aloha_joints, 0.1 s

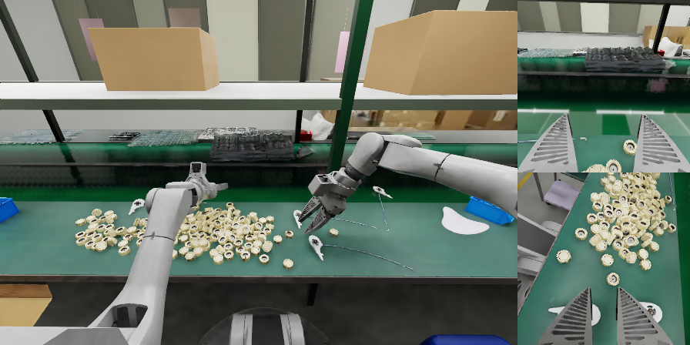R joints -22 -55 -67 -90 9 -11 70, 320 -136 82, 11 45 -89, 95 23 23, 43. L joints 67 0 0 -101 -1 54 -1, 516 224 125, 90 -2 -43, -1 -100 2, 119. Base. Camera -242 26 576, 89 0 -46, 0 -100 0
[1.175, 0.002, -0.005, -1.766, -0.019, 0.937, -0.012, 0.99, -0.388, -0.957, -1.172, -1.574, 0.150, -0.197, 1.215, 0.35, 0.000, 0.000, 0.000]

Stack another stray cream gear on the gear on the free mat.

[1.175, 0.002, -0.005, -1.766, -0.019, 0.937, -0.012, 0.99, -0.377, -0.960, -1.188, -1.550, 0.276, -0.277, 1.173, 0.37, 0.000, 0.000, 0.000]
